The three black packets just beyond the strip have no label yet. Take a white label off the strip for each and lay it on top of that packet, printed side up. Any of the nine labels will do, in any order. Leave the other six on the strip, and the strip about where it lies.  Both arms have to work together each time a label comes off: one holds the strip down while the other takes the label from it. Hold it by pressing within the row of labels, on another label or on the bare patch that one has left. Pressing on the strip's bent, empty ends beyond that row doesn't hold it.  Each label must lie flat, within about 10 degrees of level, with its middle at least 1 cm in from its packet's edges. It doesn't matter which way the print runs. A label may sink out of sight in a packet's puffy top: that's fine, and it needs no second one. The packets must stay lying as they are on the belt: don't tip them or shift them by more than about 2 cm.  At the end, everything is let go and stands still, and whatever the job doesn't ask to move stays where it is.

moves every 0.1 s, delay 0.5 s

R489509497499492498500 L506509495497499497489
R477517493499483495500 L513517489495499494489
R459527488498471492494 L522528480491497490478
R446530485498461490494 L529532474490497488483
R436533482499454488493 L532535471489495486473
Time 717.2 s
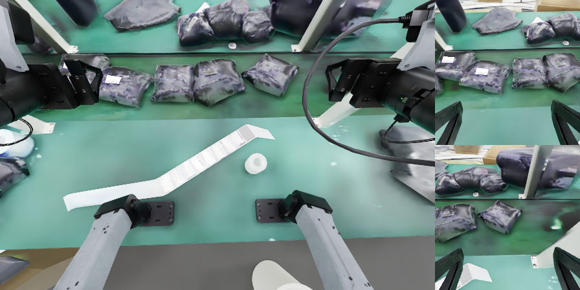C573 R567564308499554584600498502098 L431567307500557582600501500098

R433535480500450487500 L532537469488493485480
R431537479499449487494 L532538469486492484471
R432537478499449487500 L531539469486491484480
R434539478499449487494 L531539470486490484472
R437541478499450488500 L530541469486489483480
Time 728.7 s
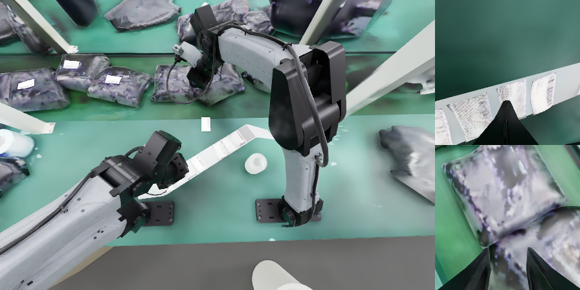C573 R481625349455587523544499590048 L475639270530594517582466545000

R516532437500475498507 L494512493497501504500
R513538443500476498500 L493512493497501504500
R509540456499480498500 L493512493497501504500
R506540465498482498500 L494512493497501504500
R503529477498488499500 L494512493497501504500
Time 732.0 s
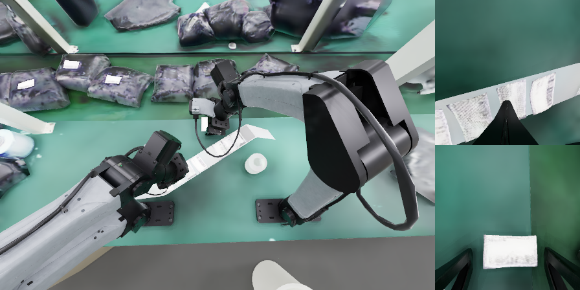C573 R492639311450586496496502600075 L475639270530594517582466545000

R502502505501501498494 L493512493497500504500
R503501505501501498494 L493512493497501504500
R502501504501500498494 L493512493497501504500
R502501502501500498494 L493512492497501504500
R502501502501500498494 L493512492497501504500
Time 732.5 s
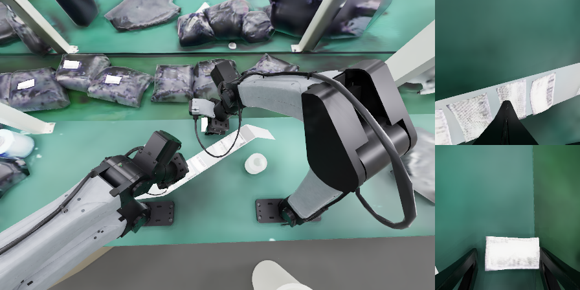C573 R492639310449586495495503600065 L475639270530594517582466545000

R502501501501500499494 L493512493497500504500
R502501500500500499495 L493512493497500504500
R502501500500500499495 L493512493497501504500
R502501500500500499507 L493512492497501504500
L493512492497501504500
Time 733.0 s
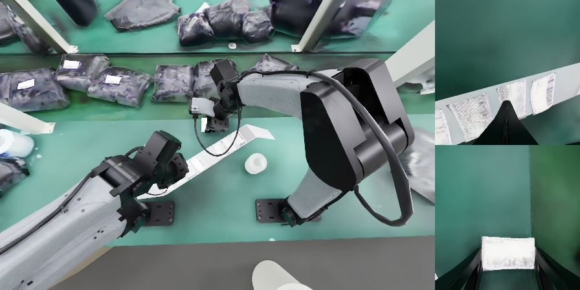C573 R492639311450586495496503600057 L475639270530594517582466545000

L493512493497501504500
L493512493497501504500
L493512492497501504500
L493512492497501504500
L493512493497501504500
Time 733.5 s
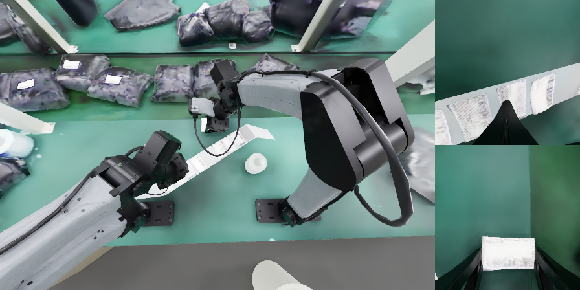C573 R492639311450586495495503600057 L475639270530594517582466545000

L493512492497501504500
L493512492497501504500
L493512493497501504500
L493512492497501504500
L493512492497501504500
L493512492497500504500
R499495501502500501500 L493512492497501504500
R497489502503499503500 L493512493497501504500
R497483503504499504500 L493512492497501504500
R497477504506499504500 L493512492497501504500
R492467511506505505500 L493512492497500504500
R487458518505511506500 L493512492497501504500
R477446531504518508500 L493512492497501504500
R468436541503524510500 L493512492497501504500
R460436549502529512500 L493512492497500504500
R458444551500532512500 L493512492497500504500
R458460553496533511500 L493512492497501504500
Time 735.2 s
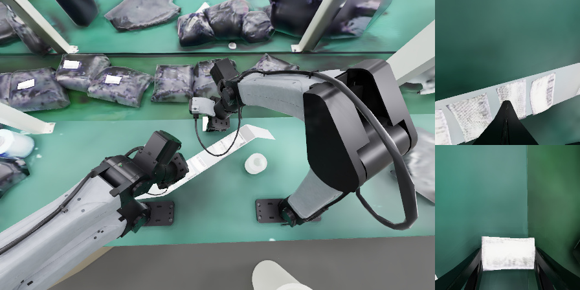C573 R493638313453588499497500600057 L475639270530594517582466545000

R459471553494534510500 L493512492497501504500
R459481556496534511500 L493512492497500504500
R458486557497535511500 L493512492497501504500
R463498549497532511500 L493512492497501504500
R467507541498530511500 L493512492497501504500
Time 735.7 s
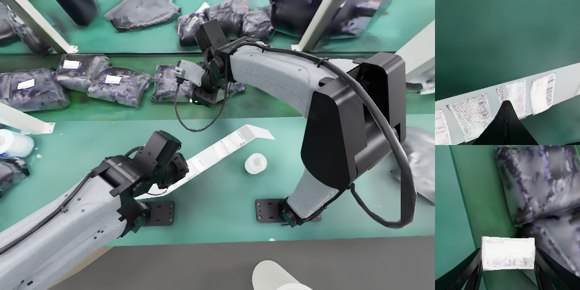C573 R482620335453586523531492595057 L475639270530594517582466545000

R476512526498525510500 L493512492497500504500
R481512517498521510500 L493512492497501504500
R484504509499514509500 L493512492497500504500
R485497505499508509500 L493512492497501504500
R485491503500503509500 L493512492497501504500
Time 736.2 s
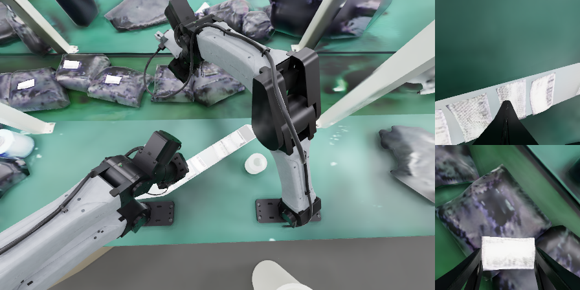C573 R469624359463584539566494575057 L475639270530594517582466545000

R485492501500501508500 L493512492497501504500
R485493500500500508500 L493512492497500504500
R485494500500500507500 L493512492497501504500
R486494500500500507514 L493512492497501504500
R486493499499500507511 L493512492497500504500
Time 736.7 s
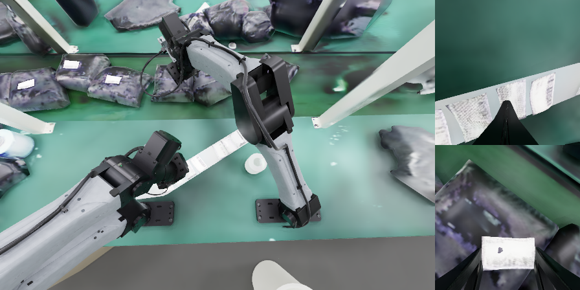C573 R468632362471586543579495562057 L475639270530594517582466545000

R485493498499499508505 L493512492497501504500
R483494497498498509500 L493512492497501504500
R483494496498498508500 L493512492497501504500
R485494496498498507500 L493512492497501505500
R487489496499498507500 L493512492497501505500
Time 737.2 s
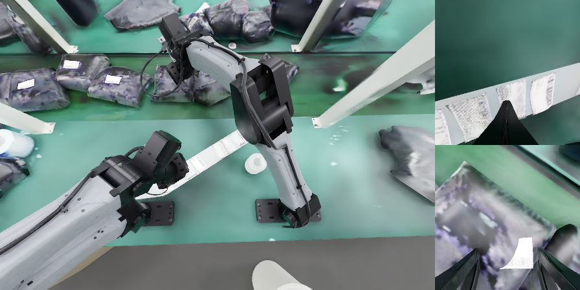C573 R468633363473585545580494560065 L475639270530594517582466545000

R490484497501498506500 L493512492497500504500
R494478500503499504500 L493512492497500504500
R499473502504500503500 L493512492497501504500
R508461495504493502510 L493512492497501505500
R515450488504485501510 L493512492497501505500
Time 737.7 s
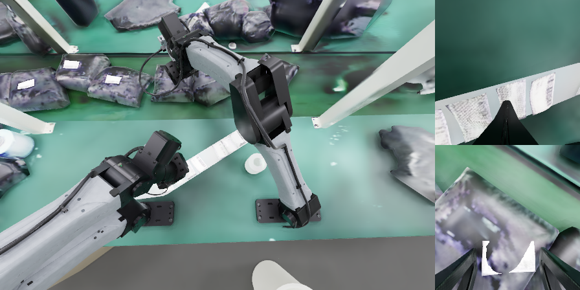C573 R466632363469584544580498560068 L475639270530594517582466545000

R531444471505475500505 L493512492497501504500
R544444460507467499500 L493512492497501504500
R556455452508462498500 L493512492497501504500
R558468448508458498500 L493512492497501505500
R557483442508455497500 L493512492497501505500
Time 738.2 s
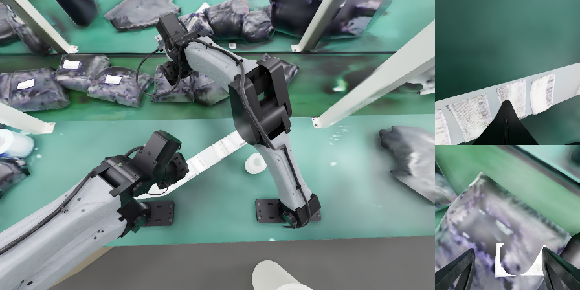C573 R464631361465584542577501563075 L475639270530594517582466545000

R556492438508453497500 L493512492497500504500
R556498436508451498500 L493512492497500504500
R555500437508451499500 L493512492497501505500
R554506439509451500500 L493512492497501505500
R552511440510451501500 L493512492497501505500
